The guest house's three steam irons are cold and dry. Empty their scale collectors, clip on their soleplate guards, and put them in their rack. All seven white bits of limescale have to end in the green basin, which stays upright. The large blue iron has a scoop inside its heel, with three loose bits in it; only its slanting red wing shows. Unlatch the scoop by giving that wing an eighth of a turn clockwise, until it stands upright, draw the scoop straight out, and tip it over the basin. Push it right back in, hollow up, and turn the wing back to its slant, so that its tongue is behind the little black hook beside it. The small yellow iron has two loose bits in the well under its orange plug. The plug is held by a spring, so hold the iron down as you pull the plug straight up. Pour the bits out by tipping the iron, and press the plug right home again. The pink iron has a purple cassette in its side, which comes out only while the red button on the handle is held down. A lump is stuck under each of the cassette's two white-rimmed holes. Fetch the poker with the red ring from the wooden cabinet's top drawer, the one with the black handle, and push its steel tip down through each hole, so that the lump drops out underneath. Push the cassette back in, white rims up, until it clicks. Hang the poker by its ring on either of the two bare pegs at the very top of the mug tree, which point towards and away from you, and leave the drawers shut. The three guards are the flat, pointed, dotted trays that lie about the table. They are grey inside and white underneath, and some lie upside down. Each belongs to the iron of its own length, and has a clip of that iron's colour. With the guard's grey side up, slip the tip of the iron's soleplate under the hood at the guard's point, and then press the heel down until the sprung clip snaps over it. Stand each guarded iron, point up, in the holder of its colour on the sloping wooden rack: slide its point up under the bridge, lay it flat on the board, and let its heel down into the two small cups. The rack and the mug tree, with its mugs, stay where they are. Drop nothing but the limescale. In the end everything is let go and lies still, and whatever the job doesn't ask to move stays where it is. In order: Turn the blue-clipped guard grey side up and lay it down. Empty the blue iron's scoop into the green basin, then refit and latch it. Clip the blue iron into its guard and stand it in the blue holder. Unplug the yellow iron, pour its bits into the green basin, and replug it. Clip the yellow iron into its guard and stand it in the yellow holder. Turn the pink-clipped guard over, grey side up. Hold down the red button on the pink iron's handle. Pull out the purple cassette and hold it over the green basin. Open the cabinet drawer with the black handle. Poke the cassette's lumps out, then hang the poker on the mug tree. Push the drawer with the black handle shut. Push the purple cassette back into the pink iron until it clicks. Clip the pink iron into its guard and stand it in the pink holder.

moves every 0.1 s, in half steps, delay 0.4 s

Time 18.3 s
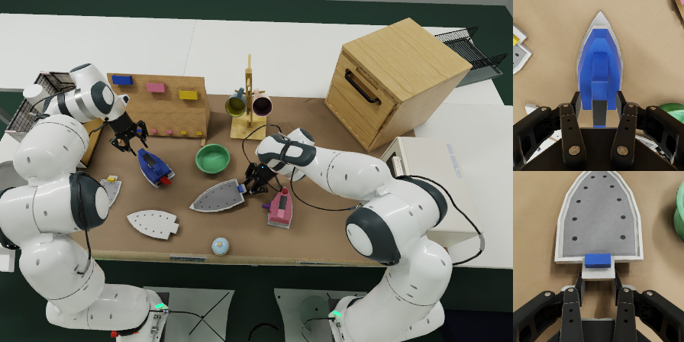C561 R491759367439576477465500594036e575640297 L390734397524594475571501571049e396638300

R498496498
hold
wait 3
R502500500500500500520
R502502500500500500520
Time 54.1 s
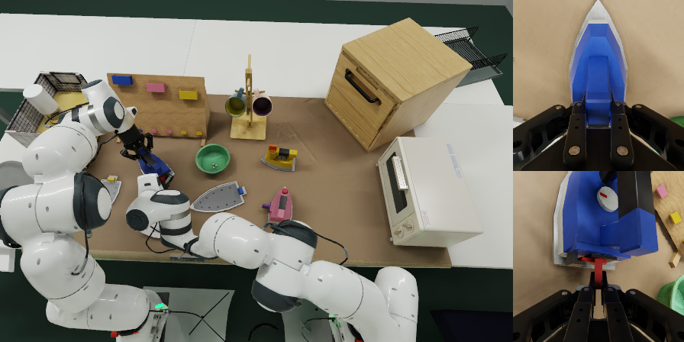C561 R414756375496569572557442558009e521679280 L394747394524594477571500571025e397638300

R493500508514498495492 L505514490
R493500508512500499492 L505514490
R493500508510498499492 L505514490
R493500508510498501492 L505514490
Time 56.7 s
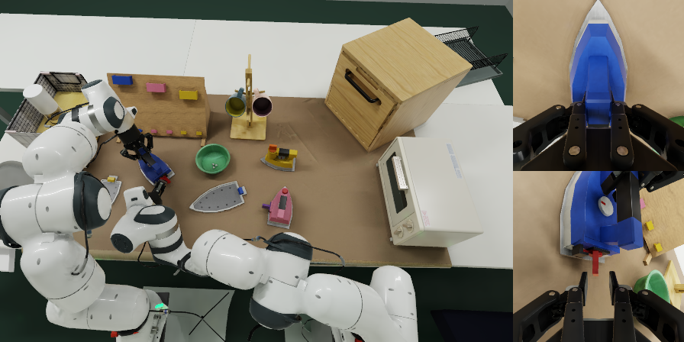C561 R413748368503559580549429551029e519678272 L394747394524594477571500571025e397638300

R684430505447476512500 L622390442502446494490
R682438500451476515500 L648398422503436492490
R684450501456474521513 L660412413503430492490
R682458502462474525513 L663426409503428490490
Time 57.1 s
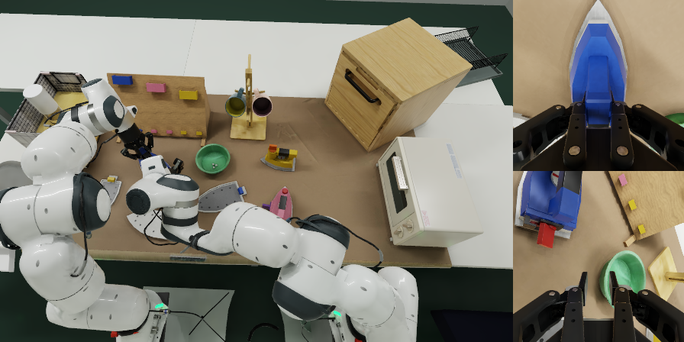C561 R434730375502577564547443568029e535654277 L396744394525594477568500573025e398637297

R684470507470474530520 L661438407503426490490
R686478511474476532509 L657448408503424490490
R686490513479476537507 L654456410503424490490
R685498515485478541500 L654462412503422488490
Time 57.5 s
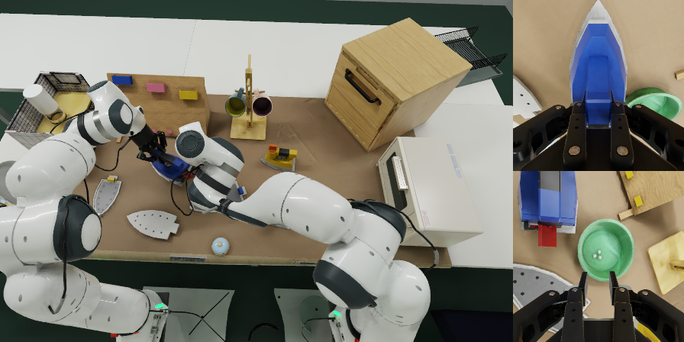C561 R460719381490591540541467585035e556639280 L418734386533593485544498590025e399631283

R683512519493480546500 L654470416501422488490
R683522521497482548500 L652476420501424486490
R683534523503484550500 L619492436501438488490
R681542520503484550500 L585504454503450490490
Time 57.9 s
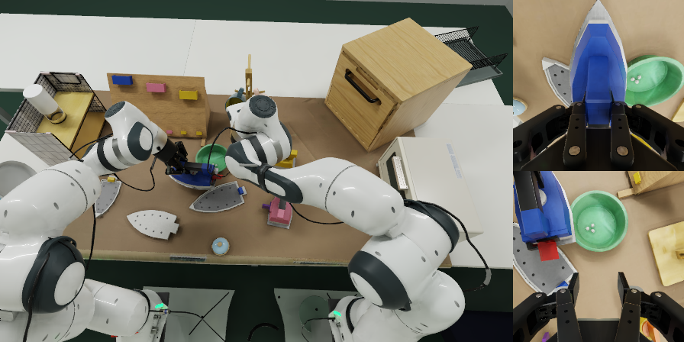C561 R485715387470593521533489594049e572631278 L443732373541591498509498600025e400627265

R675554520506486555500 L540512479504468494490
R669562522510488557500 L510516497504480496490
R645572524510492553500 L501504508504488496490
R622580526511494547500 L505494516504492496490
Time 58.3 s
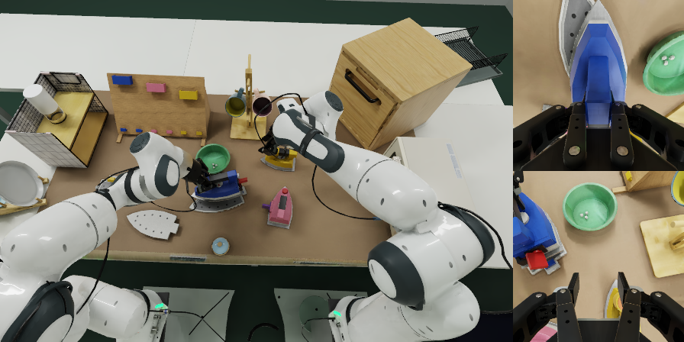C561 R511718394444581514523500597049e581629277 L466735361544589510476501597025e401627253

R561572518506496528500 L513480519506496496490
R509560513501498514500 L519472521506498494490
R478540506 L521468521506500494490
R470524500 L521466519508500495490
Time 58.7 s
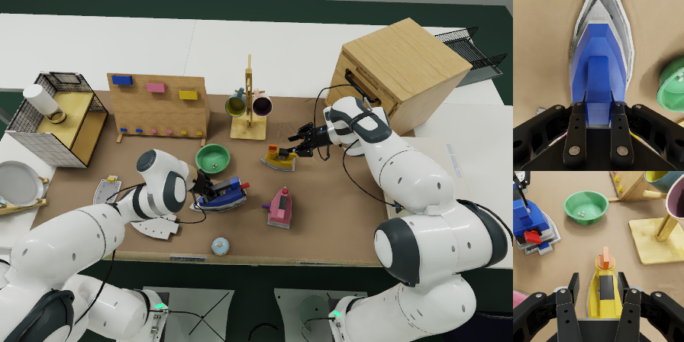C561 R533724398423562513516500599049e586630282 L467741356543589514467502594025e401627252

R484516497 L519466519508500497490
R500514496 L519466519506500496490
R512514497496506498500 L517468517506500496490
R514516495496506498500 L515472513
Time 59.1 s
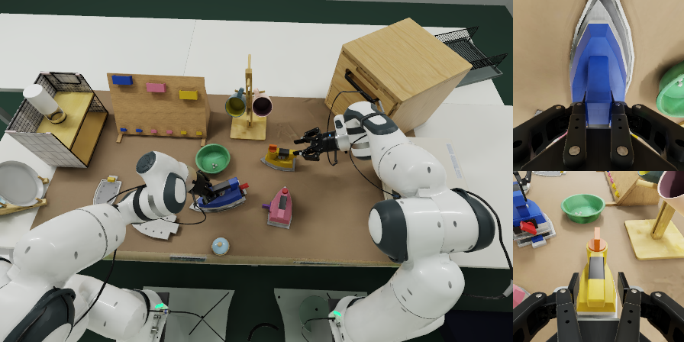C561 R539733401415551513514498599049e587634292 L466743356543589514465502594025e401627253

R514516495496506496500 L509480509
R514516495496504496500 L506490502
R512512495496504496500
R508508495
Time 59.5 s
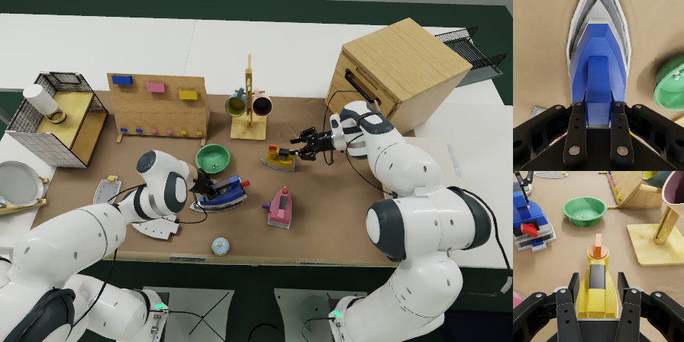C561 R536732401414550512513498599049e586635293 L467741358544588516465500594025e401627253

R504504494 L498502498
R500500494 L496502498
R498498496 L496502498
R498496496 L496502498
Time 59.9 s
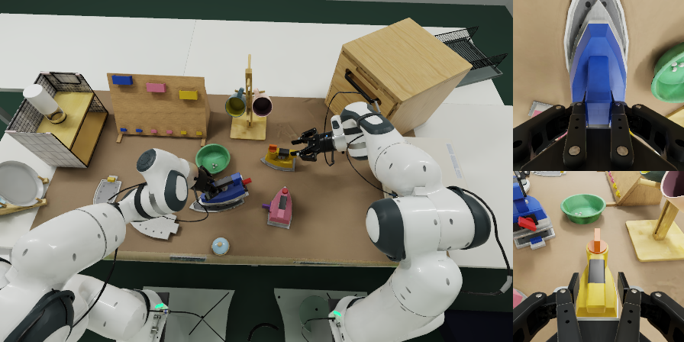C561 R538734401415551513514499599049e586635293 L469739359544588517465499594025e401627252

R498496496 L496502498
R500494496 L496502498
R502496496 L496502498
R502496496 L496502498
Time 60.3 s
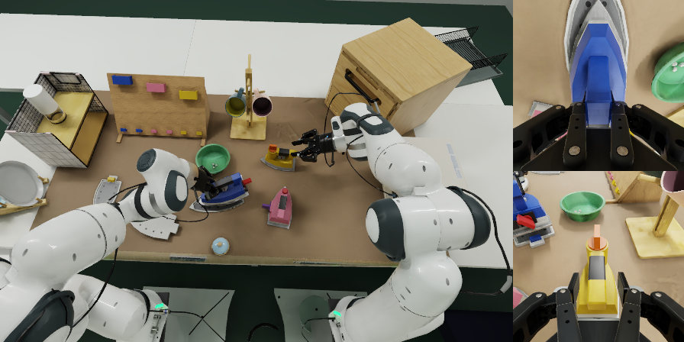C561 R538735401415551513515500599049e586635293 L469739359545588517465499594025e401627252

R502498496 L496502498
hold
hold
hold
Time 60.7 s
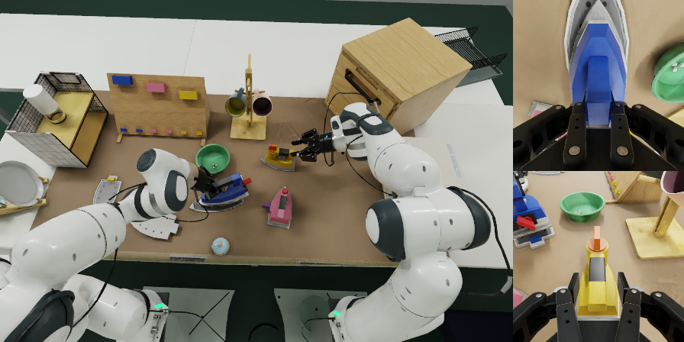C561 R538735401415552513515500599049e586635293 L469739359544588517465499594025e401627252

hold
hold
hold
hold
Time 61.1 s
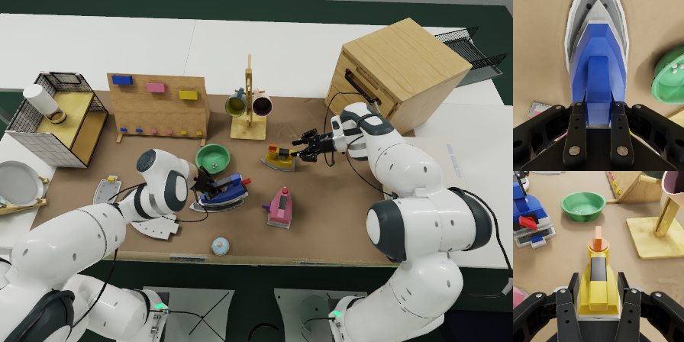C561 R538734400415552513515500599049e586635292 L468739359544588517465499594025e401627252

hold
L498506500
L498510498
L496518498
L494522498
L494522502
L496522504
L500516506
L501512508
L497510508
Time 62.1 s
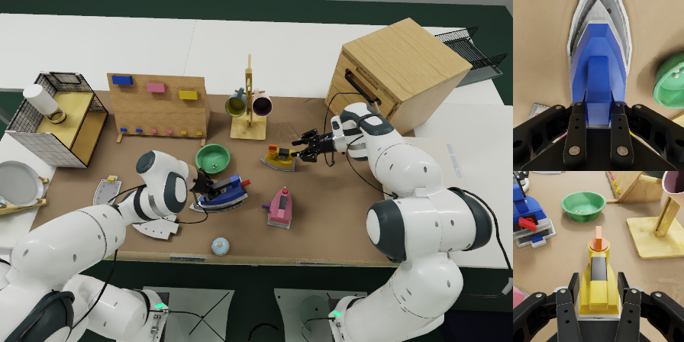C561 R538734400415552513515500599049e586635292 L467740358544588517464501593025e401627252

L492510505
L484510503
L478508500
L472504498
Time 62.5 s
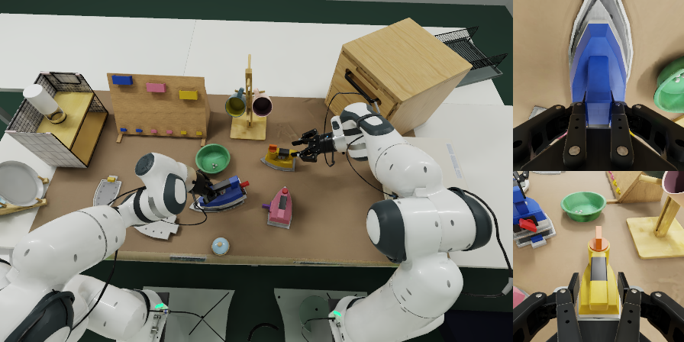C561 R538734400415552513515500599049e586635292 L467742357544588517463501593025e401627252

L468504496
L470502494
L474502494
L484502495
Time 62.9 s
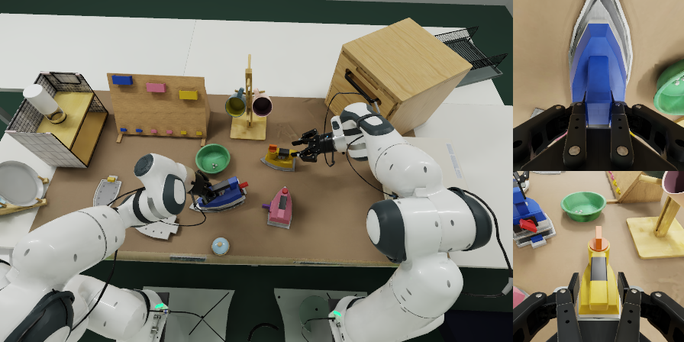C561 R538734400415552513515500599049e586635292 L465742357544588517463501593025e401627252

L490502495
L496504498500504502490
L500508500498504506490
L504512502495504512490
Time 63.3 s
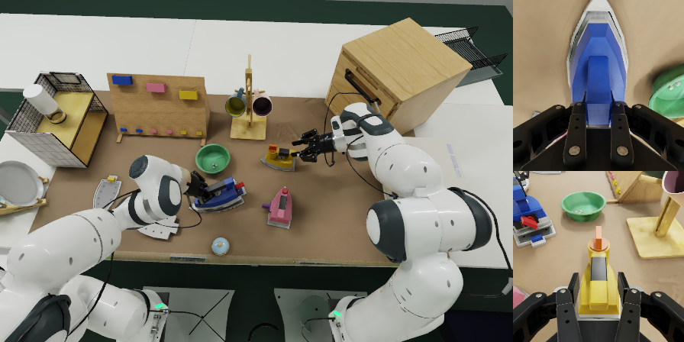C561 R538734400415552513515500599049e586635292 L462743356544588518463500593025e400627250

L506516504493504516490
L510518507493502520490
L511518513491502519490
L513520515491502515490
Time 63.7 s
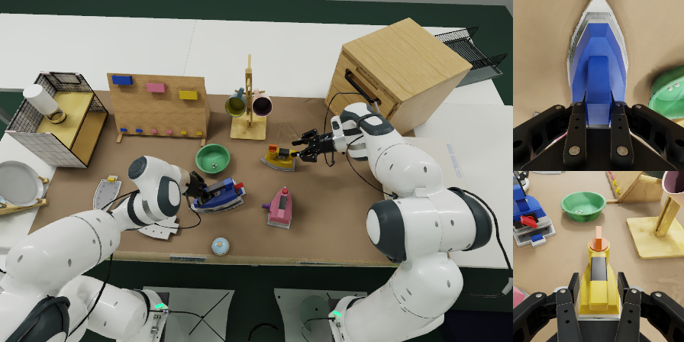C561 R538734400415552513515500599049e586635292 L461743356543589518463499593025e400627249

L513524517491502513490
L511524517493504510490
L509528515494504506490
L509526513494504504490
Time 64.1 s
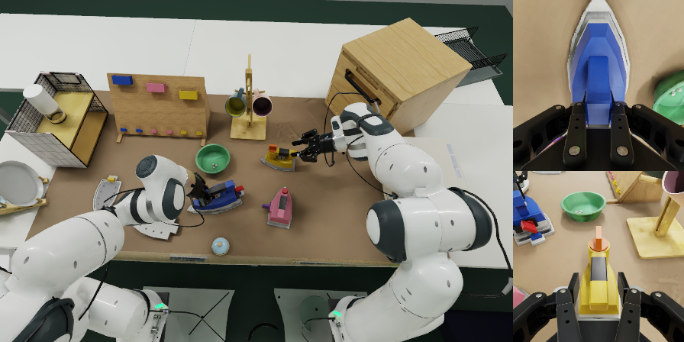C561 R538734400415552513515500599049e586635292 L462744355535592516463498593025e402627250

L507522513496504504490
L505520510496504504490
L505518510496504504490
L505518510496504504490
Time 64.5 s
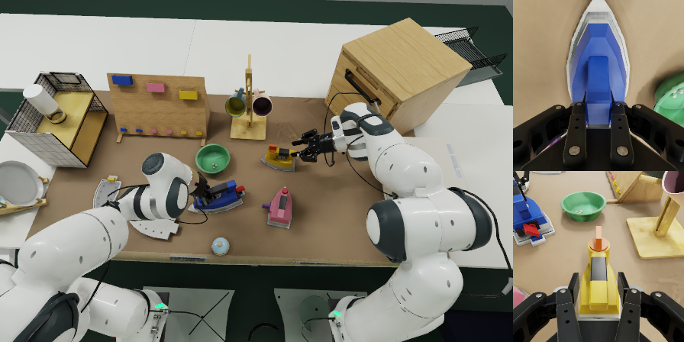C561 R538734400415552513515500599049e586635292 L462746355533593515463498593025e403627252

L505518510496504504490
L503518508
L502518506
L500516502
L498516496
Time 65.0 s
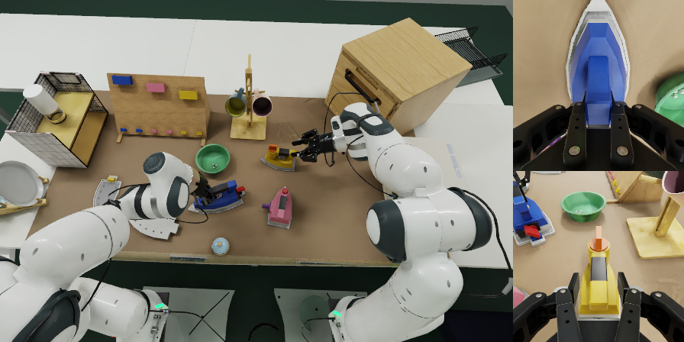C561 R538734400415552513515500599049e586635292 L463746356533593514463499593025e404627253

L496516494
L495516492
L495516492
L495516492
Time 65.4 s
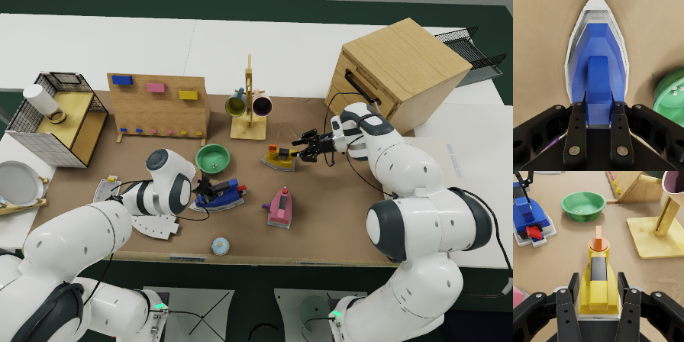C561 R538734400415552513515500599049e586635292 L464746358532594514465499593025e404627255

L495504492
L494492494
L494460498500500502490
L496430502500502500490
L467406520506518504490
L441384540514532507490
L403372566519550511490
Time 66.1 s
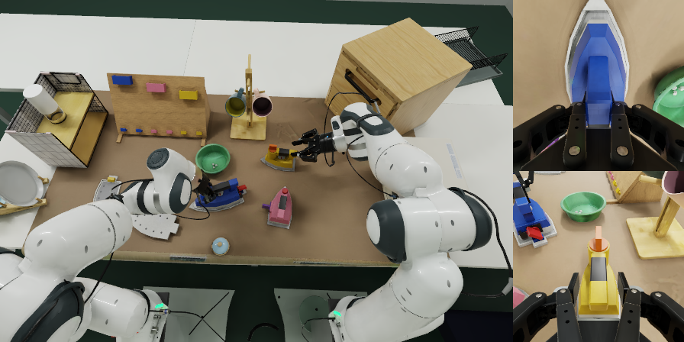C561 R538734400415552513515500599049e586635292 L464746358531594513465499594025e404627256

L378372578523564516490
L366378585525574518490
L364386587523580518490
L368394587521584517490
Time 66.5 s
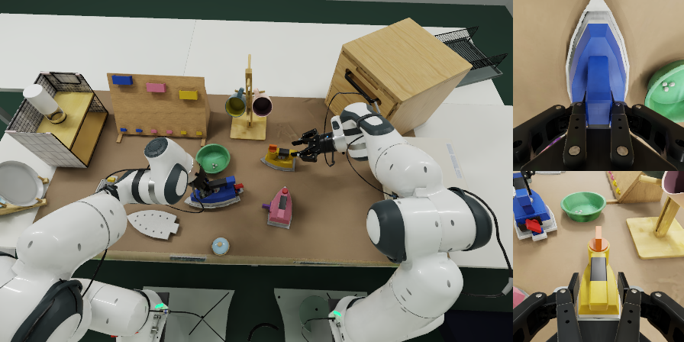C561 R538734400415552513515500599049e586635292 L459740361528596509474498597025e403627255

L371402591519586517490
L373410596517588517490
L373414600517588519490
L373418602515590519490
